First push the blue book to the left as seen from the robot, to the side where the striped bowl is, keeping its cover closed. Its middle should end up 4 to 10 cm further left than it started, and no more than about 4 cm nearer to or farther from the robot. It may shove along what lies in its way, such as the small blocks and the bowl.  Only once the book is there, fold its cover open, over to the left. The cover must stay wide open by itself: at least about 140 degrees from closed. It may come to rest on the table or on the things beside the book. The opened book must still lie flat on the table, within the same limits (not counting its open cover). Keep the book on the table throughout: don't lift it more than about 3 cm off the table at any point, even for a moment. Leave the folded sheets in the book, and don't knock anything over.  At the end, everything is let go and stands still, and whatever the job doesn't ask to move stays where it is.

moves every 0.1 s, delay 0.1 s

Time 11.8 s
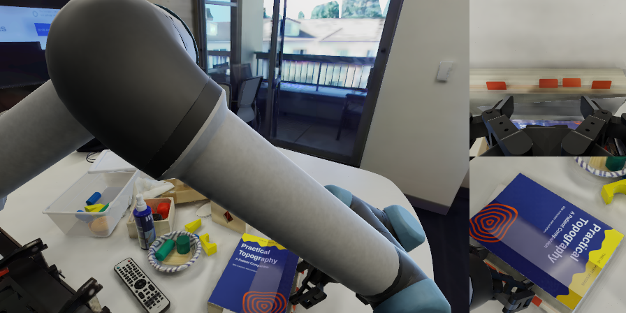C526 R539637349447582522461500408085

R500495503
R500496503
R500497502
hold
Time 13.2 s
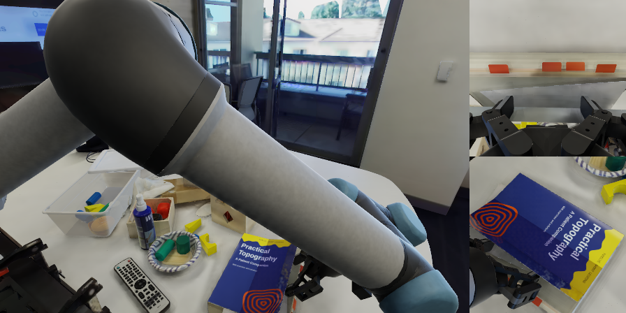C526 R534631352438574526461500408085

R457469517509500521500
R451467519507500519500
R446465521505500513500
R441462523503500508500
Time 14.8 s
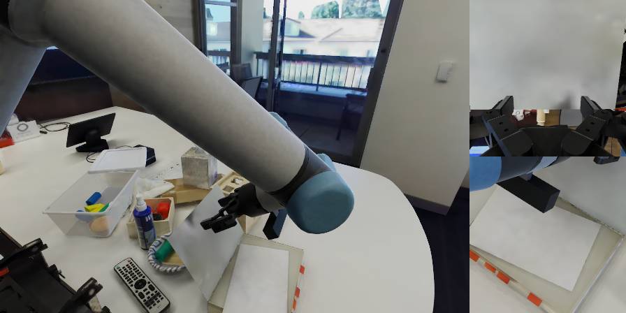C526 R488600371424557532461500408085

R494496502
R497498501
hold
hold
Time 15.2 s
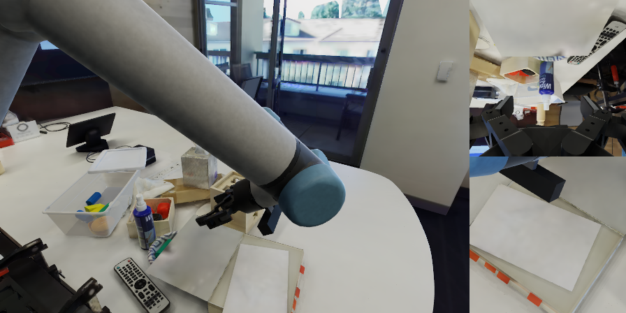C526 R486599372424557532461500408085

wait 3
R504498499
R506495498
R512488495
R517483492
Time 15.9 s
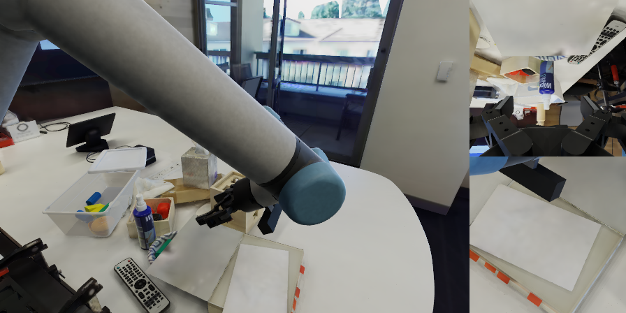C526 R487597372424557532461500408085

R522477490
R526473488
R526473488
R526473488
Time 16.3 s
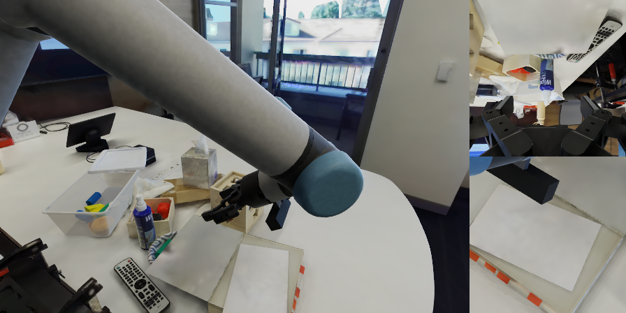C526 R492592370424557532461500408085

R522477490
R518481491
R513487493
R508492495
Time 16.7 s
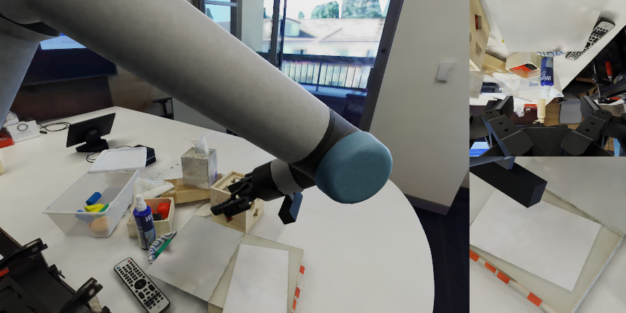C526 R496587368424557532461500408085

R505496497
R503498497
R502499498
R502500498
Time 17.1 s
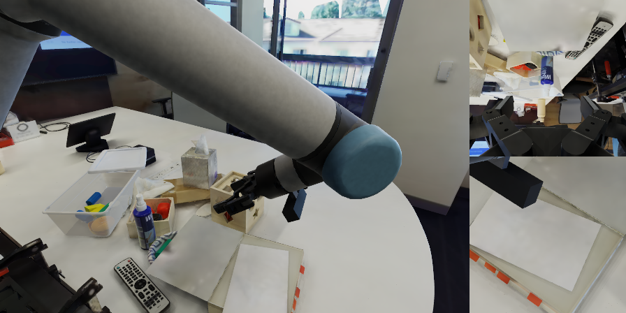C526 R497586367425557532461500408085

R502500498
hold
hold
hold
hold
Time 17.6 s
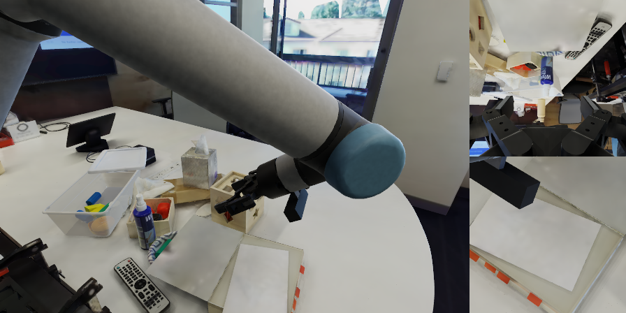C526 R498586367425557532461500408085

hold
hold
hold
hold
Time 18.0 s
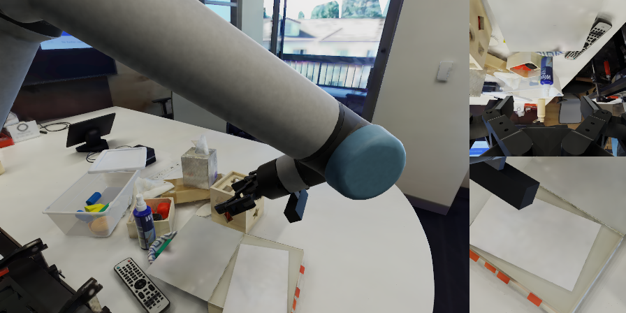C526 R498586367425557532461500408085

hold
hold
hold
hold
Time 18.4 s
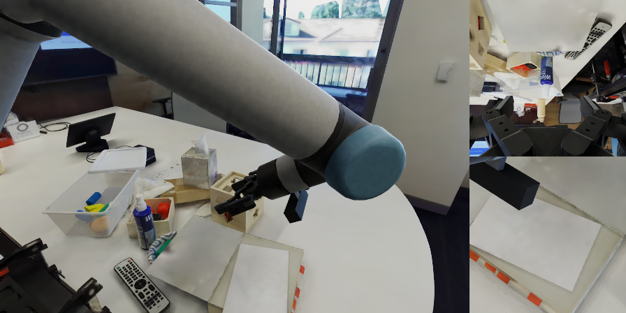C526 R498586367424557532461500408085

hold
hold
hold
hold
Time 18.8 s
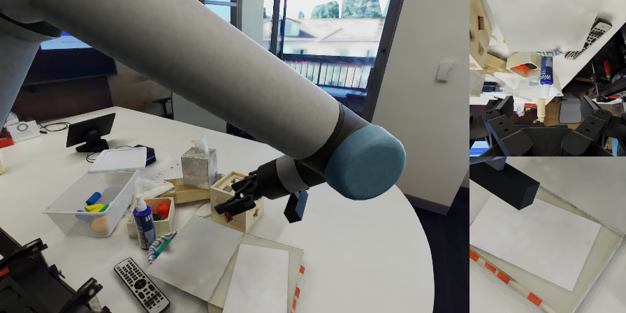C526 R498586367424557532461500408085

done
